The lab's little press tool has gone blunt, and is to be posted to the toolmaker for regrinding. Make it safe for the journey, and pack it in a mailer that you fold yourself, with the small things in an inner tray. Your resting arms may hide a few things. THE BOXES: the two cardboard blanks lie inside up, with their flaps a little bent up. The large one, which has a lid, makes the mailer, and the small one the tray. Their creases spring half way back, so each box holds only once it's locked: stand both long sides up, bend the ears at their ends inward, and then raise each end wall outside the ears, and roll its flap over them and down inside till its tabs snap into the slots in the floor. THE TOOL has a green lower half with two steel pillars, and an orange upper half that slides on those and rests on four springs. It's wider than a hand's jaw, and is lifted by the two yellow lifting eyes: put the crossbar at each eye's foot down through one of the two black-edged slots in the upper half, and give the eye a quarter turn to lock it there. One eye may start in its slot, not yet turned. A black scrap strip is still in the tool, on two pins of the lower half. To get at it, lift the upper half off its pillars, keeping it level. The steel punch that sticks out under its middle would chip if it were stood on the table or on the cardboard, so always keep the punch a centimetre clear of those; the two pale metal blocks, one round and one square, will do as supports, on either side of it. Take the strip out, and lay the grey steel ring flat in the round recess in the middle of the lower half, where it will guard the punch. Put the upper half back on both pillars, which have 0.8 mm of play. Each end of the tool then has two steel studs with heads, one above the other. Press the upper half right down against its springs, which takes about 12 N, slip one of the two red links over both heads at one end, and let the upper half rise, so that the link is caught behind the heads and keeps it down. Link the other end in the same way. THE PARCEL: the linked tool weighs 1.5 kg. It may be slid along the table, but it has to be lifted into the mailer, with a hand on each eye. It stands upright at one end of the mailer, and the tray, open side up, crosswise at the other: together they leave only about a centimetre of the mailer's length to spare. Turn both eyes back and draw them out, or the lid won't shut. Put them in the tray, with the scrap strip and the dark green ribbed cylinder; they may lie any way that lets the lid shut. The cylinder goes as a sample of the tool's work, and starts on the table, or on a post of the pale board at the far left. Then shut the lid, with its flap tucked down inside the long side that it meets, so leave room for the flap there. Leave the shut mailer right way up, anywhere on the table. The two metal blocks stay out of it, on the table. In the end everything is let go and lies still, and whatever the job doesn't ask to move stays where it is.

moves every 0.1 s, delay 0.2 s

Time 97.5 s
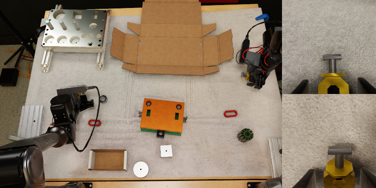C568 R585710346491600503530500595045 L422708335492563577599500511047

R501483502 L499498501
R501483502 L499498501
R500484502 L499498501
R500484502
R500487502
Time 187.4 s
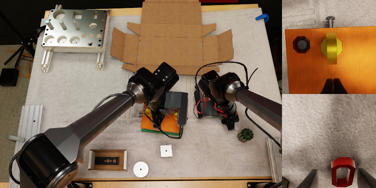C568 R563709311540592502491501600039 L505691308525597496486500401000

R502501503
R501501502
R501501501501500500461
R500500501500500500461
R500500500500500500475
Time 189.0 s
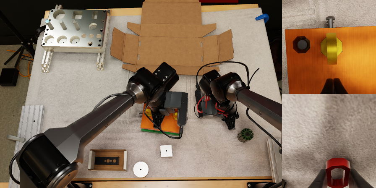C568 R563708312539592504492500600021 L505691308525597496486500401000

R484487496501502519490
R481490496501503523490
R478493495501503526490
R478496495501502526490
R477497495501502526490
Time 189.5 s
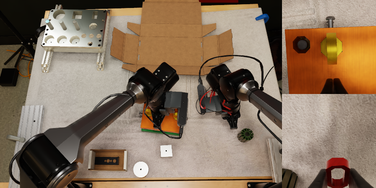C568 R559702311521598503495498600021 L505691308525597496486500401000

R477497495502502526490
R477496496502502526490
R477496496502502526490 L500503500
R476495497502502527490 L500506500
R476495497502502527490 L500509500
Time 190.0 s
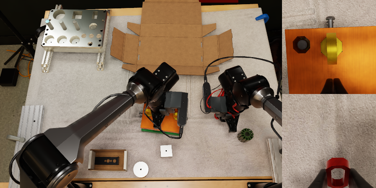C568 R551702308485599504502497600021 L505691308525597496486500401000

R476494497502502527490 L500511500
R477494496502502526490 L495518496498500502500
R477493497503503526490 L492523493497500504500
R477492497502503527490 L489527490496500505500
R477492497502503527490 L487527490496500506500
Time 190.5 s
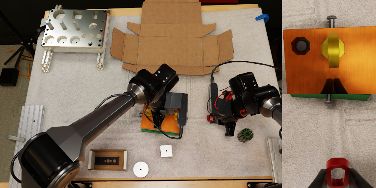C568 R543703306454589506507497600021 L504695308524597495486499401000

R478492497502502526490 L485530487495500507500
R480492498502502524490 L482533485494500508500
R483492499502502519490 L481534484493500509500
R485495500501501515490 L480534483492500510500
R486498500500501511490 L478535482492500511500
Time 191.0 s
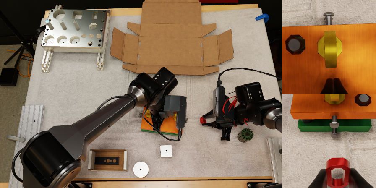C568 R536702304432572510512498599021 L504698307525597496486499401000

R487500499500500510490 L477535481492500511500
R487501498500500509490 L477536480491500511500
R487500498500499508490 L476538479491500511500
R486500498500499508490 L475539478490500512500
R487499498500499507490 L475539478490500512500
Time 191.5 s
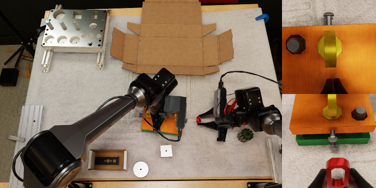C568 R533703305424563513516498599021 L504698308525597496486499401000

R490498497499498506490 L475538479491500512500
R493497497499498504490 L475538479491500512500
R494497497499498503490 L475538479490500512500
R494497497499498503490 L476538478490500511500
R495497497499498503490 L476538478490500511500
